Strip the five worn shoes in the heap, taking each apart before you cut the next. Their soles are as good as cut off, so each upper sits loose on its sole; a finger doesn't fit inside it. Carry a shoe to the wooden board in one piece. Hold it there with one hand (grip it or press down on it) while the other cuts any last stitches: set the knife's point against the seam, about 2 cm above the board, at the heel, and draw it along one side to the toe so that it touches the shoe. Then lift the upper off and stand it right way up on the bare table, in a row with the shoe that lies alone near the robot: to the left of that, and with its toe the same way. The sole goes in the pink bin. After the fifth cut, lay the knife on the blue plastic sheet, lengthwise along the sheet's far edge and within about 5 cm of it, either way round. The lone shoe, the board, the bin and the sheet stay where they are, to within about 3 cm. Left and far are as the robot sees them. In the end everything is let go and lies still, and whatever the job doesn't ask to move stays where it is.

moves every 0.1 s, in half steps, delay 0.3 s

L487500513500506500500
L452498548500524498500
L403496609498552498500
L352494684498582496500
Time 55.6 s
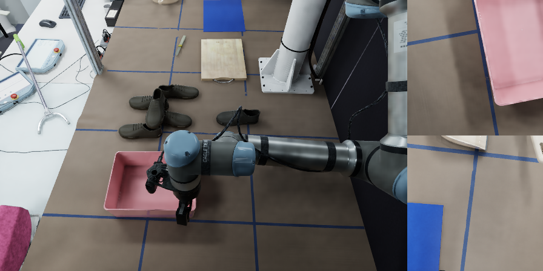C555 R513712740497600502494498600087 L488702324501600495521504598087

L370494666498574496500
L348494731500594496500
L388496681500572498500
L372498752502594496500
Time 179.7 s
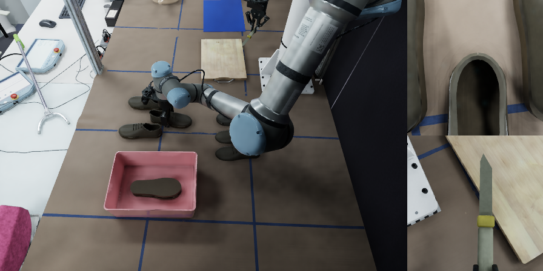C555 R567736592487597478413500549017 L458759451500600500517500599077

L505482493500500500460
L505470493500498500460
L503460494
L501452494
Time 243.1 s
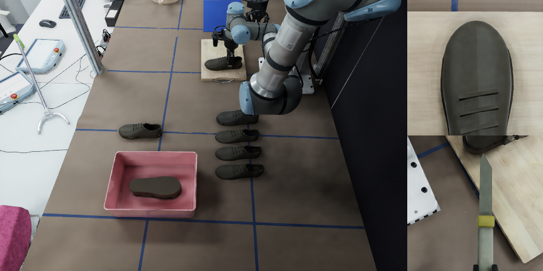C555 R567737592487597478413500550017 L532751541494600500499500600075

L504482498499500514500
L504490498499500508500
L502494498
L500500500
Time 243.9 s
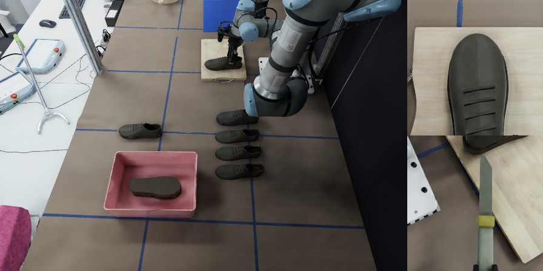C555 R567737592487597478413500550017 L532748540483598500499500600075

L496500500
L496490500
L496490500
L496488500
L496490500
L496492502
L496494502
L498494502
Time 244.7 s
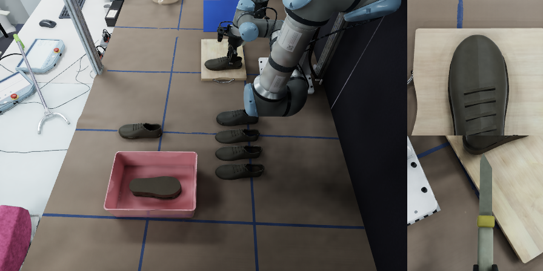C555 R567737592487597478413500550017 L531747540483598499499500600075

L498494502
L498496500
hold
hold
hold
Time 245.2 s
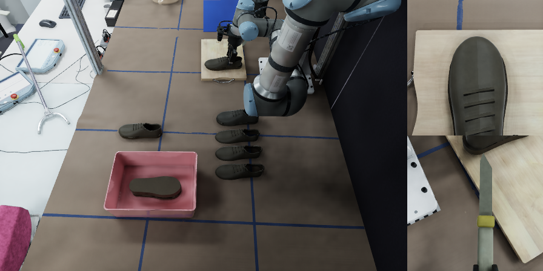C555 R567737592487597478413500550017 L531747540483598500499500600075

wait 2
L500500500
L498500500
L496500500
L494498501
L492498501
L492498501
L492500501
L494500501
hold
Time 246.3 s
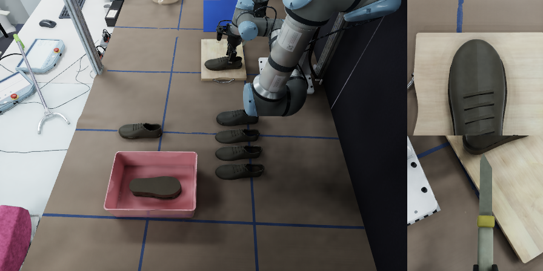C555 R567737592487597478413500550017 L530746540483598500499500600075

L498502502500500498460
L500502502500500498460
L500502502500500498460
hold
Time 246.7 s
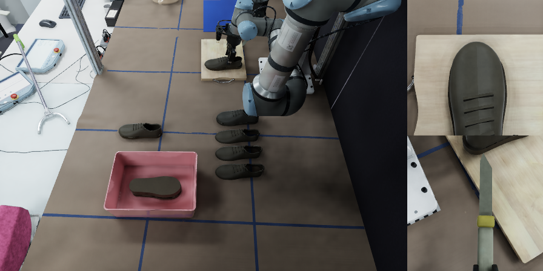C555 R567737592487597478413500550017 L530746540483598500499500600075

L500500500500500500460
L500500498500500500460
L500500498500500500460
L500500498500500500460
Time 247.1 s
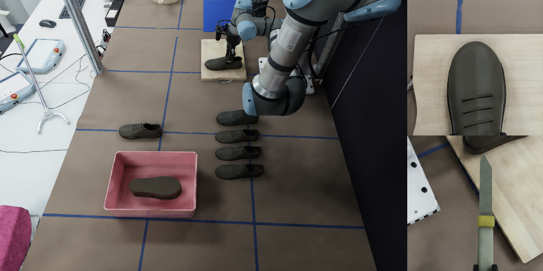C555 R567737592487597478413500550017 L530746541484599500499500600046

R498502500500498500490 L500500498500500500460
R494506501500492500490
R488512501502486500490
R480520500506476499490
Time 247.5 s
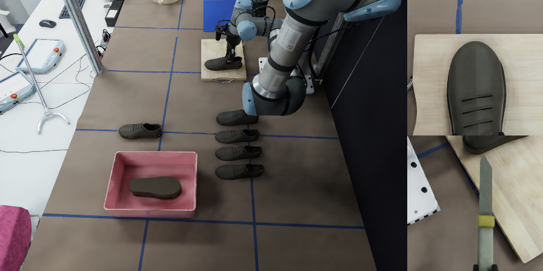C555 R567737592487597478413500550017 L530746541484599500499500600046

R470528499508468499490
R460534498510460499490
R447538497510452497490
R437538494510444497490
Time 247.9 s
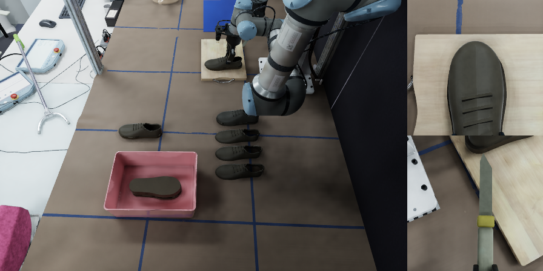C555 R566739592489597478410499543017 L529746541484599500499500600046

R427536493508438497490
R419534491508434495490
R411528490504432496490
R405522489502430496490
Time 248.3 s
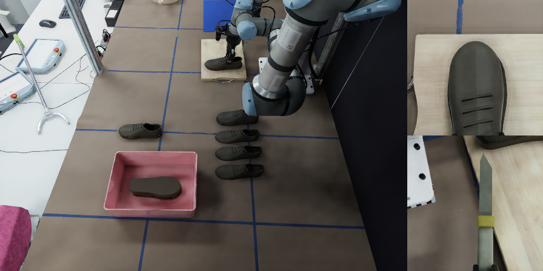C555 R559743592494598481403499524017 L529746540484599500499500600046

R398514487500432496490
R396506487498432496490
R394498487494434497490
R397492489492438497490
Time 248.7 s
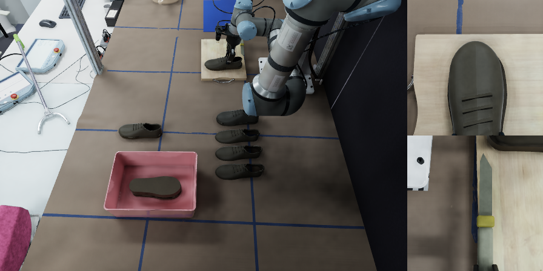C555 R549746590501598482400500495017 L529746540484599500499500600046

R401486489490444497490
R409482490490450497490
R421480491490458497490
R435482494492466499490
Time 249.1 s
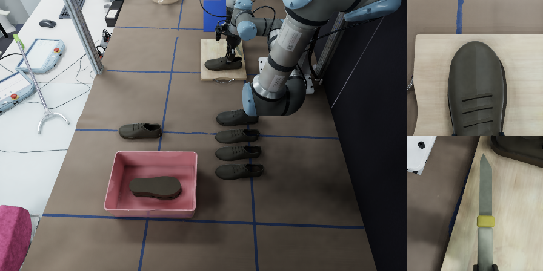C555 R536746589508598480405501469017 L529746540484599500499500600046

R451486496494474499490
R470490497496484500490
R482494498498490500490
R490498499
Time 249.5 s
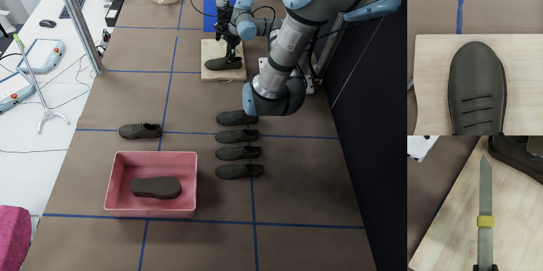C555 R527744588512597478412500453017 L529746540484599500499500600046

R496500500
hold
hold
hold
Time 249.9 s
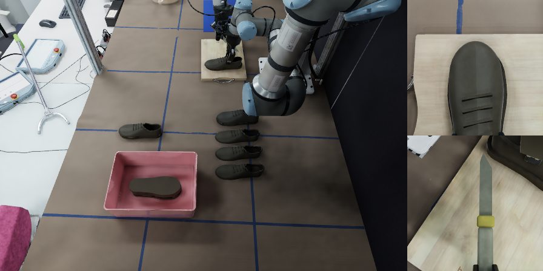C555 R525743588513597478414500449017 L529746540484599500499500600046

R501506490
R500512480
R501518470
R503520466
R505522461
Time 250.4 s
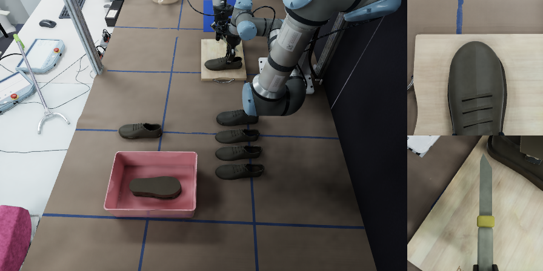C555 R525744587513597478414500449017 L529746540484599500499500600046

R504522459
R504524459
R505522461
R503516462
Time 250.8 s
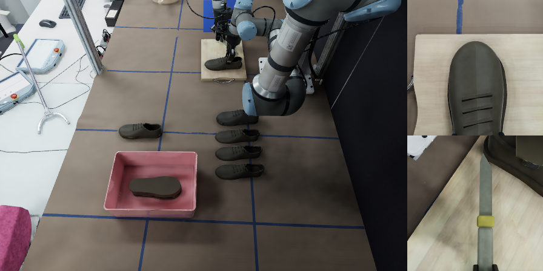C555 R525746583513597478414500449017 L529746540484599500499500600046

R499512462
R488506475
R477504486
R472502497
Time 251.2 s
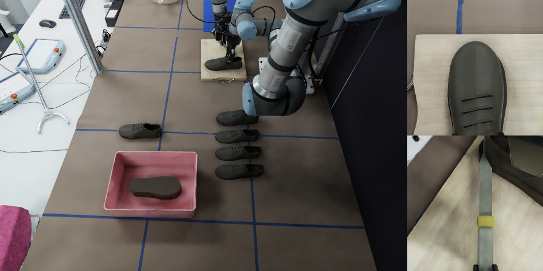C555 R525748579513597478414500449017 L529746540484599500499500600046

R462500501
R456498504
R456498504
R454498502
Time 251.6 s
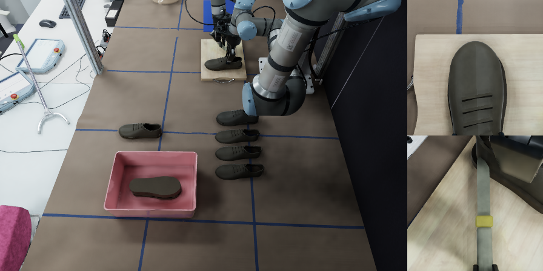C555 R523749577513597478414500449018 L529746540484599500499500600046

R454500502
R456500502
R454500502
R452498502
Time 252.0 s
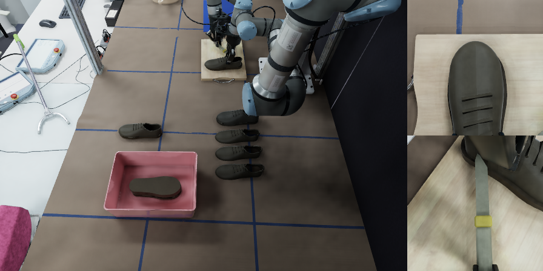C555 R518749578513597478414500449018 L529746540484599500499500600046

R454498502
R454498502
R452498504
R456498504
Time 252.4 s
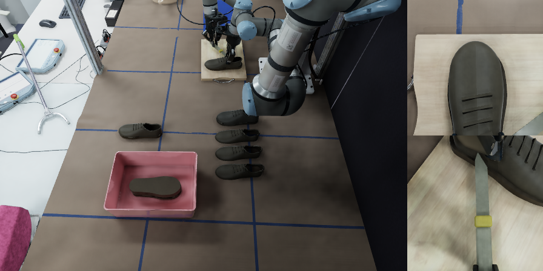C555 R512749578513597478414500449018 L529746540484599500499500600046

R454498506
R454500506
R456500506
R454500506
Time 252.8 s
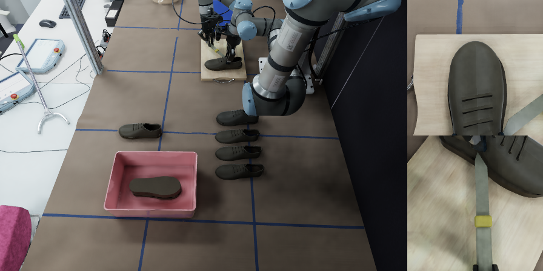C555 R507749579513597478414500449018 L529746540484599500499500600046

R454500506
R456498506
R454498504
R454498502
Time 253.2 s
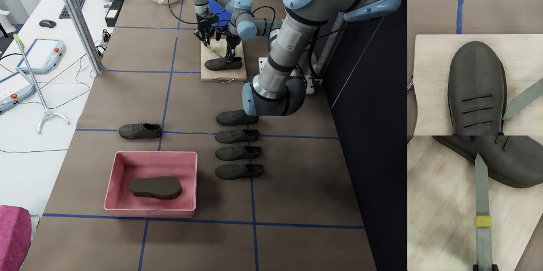C555 R501749580513597478414500449018 L529746540484599500499500600046

R456500500
R456500498
R453500496
R455500496
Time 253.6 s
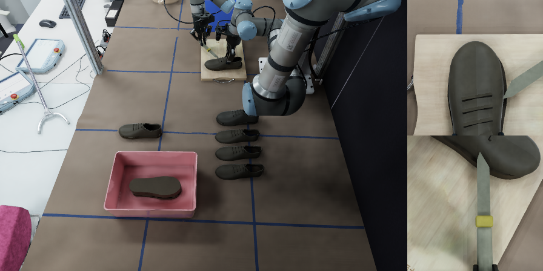C555 R496749580513597478414500449017 L529746540484599500499500600046

R455498492
R455498488
R459498486
R460498480
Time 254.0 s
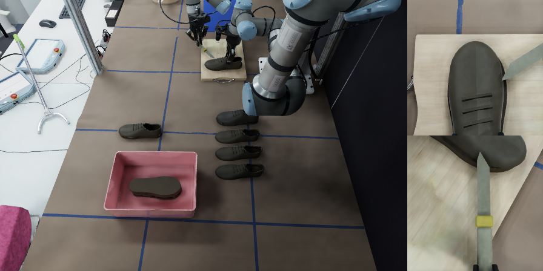C555 R491749580513597478414500449017 L529746540484599500499500600046

R462500475
R465500473
R464498477
R462498483
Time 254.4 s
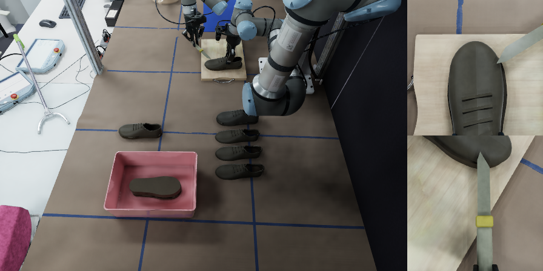C555 R486749578513597478414500449017 L529746540484599500499500600046

R470490499
R477484514
R484476526
R489472531
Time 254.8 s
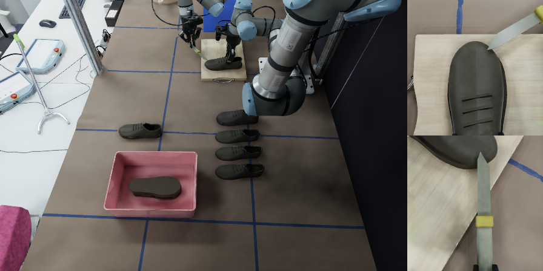C555 R481749576513597478414500449017 L529746540484599500499500600045

R493470535
R497476532
R497476532 L500490500
R497474534 L500482500
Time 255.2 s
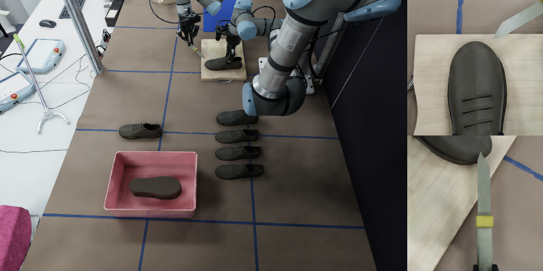C555 R479746579513597478414500449017 L529746540484599500499500600045

R497472536 L500472500
R497470538 L500464502
R497470538 L498458504
R497470538 L500456504
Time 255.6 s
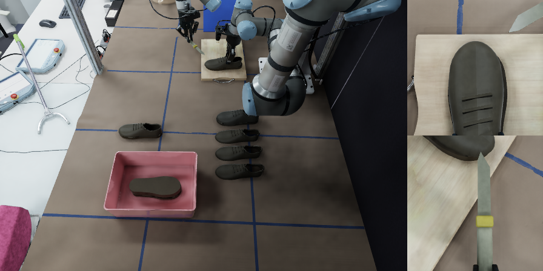C555 R479743583513597478414500449017 L530745540484599499499501600045

R498468540 L500456502
R497472536 L500460502
R499478528 L500470502
R500486518 L498478502
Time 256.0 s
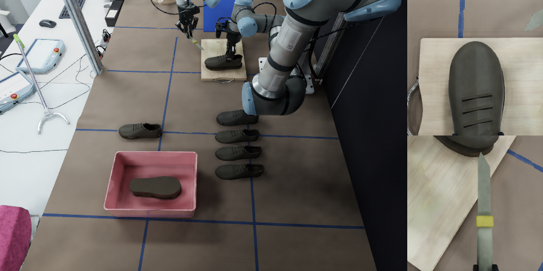C555 R478740587513597478414500449017 L530741540484599499499501600045

R501492510 L498486502
R501496506 L498490502
L500492502
L500494502
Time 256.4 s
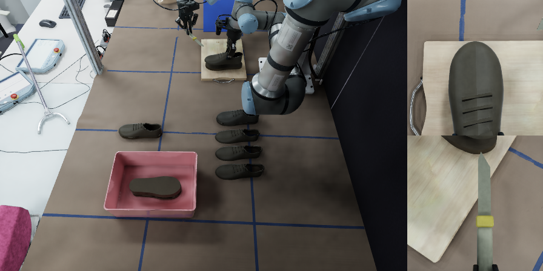C555 R478737590513597478414500449017 L529738540484599499499501600045

L500496502
hold
hold
hold
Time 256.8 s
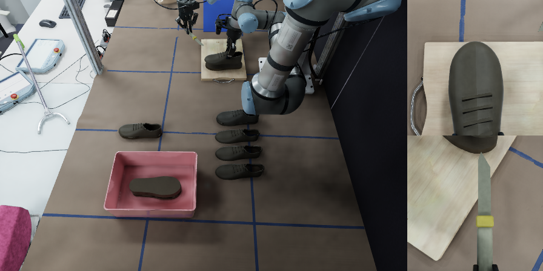C555 R478737591513597478414500449017 L529737540484599500499500600045

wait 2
L497502488
L486504451
L471506396
L455506329
L443496268
L454494303
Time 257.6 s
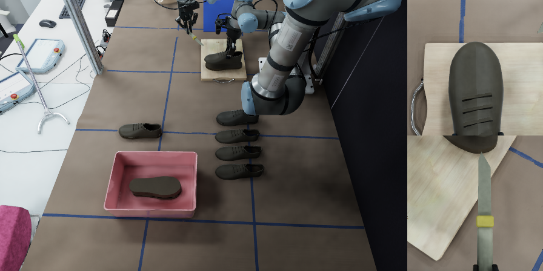C555 R478737591513597478414500449017 L528737538484599500499500600045

L455478269
L463456244
L473460292
L479438269
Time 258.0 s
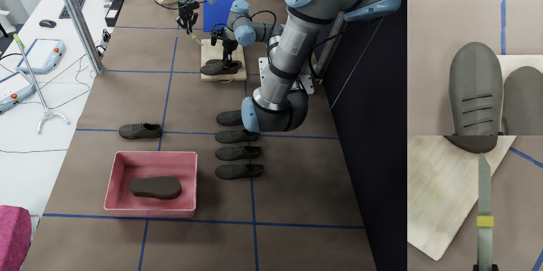C555 R478737591513597478414500449017 L522737514484599500499500600045

L491418262
L495430310
L505416307
L512410320
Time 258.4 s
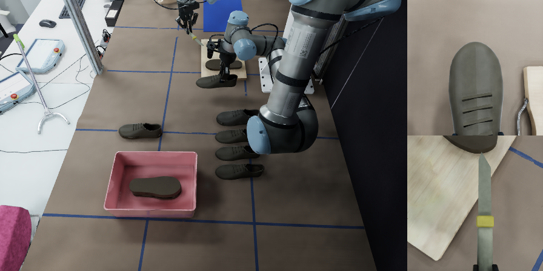C555 R478737591513597478414500449017 L519731486484599500499500600045

L517410336500500502490
L518422368
L514446410
L509466447
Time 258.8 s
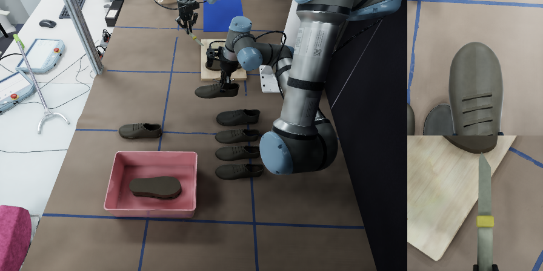C555 R478737591513597478414500449017 L519721463483599500499500600045

L505482471
L503492484
L501498492
L501500494
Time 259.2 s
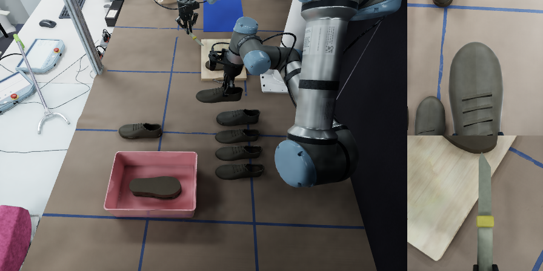C555 R478737591513597478414500449017 L521714453483598501500499600045

L502500496
hold
hold
hold
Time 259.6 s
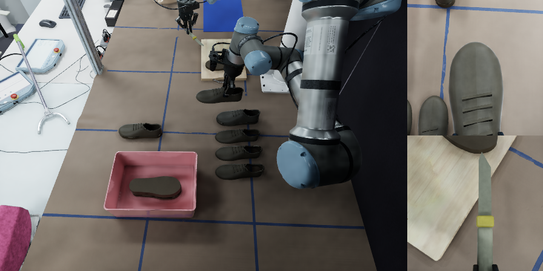C555 R478737591513597478414500449017 L521714452483598500499500600045

L500506496
L499516486
L499532468
L501554444
L505572417
L508588389
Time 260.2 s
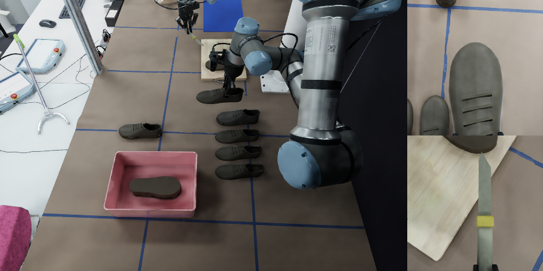C555 R478737591513597478414500449017 L521714451483598500499499600044

L516598360
L523600333
L531598306
L541588285
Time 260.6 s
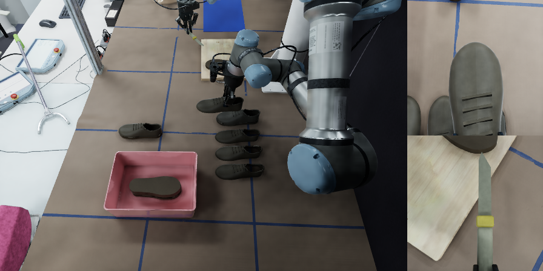C555 R478737591513597478414500449017 L521723441483598500500499600044

L551574266
L560558256
L566538251
L570518255
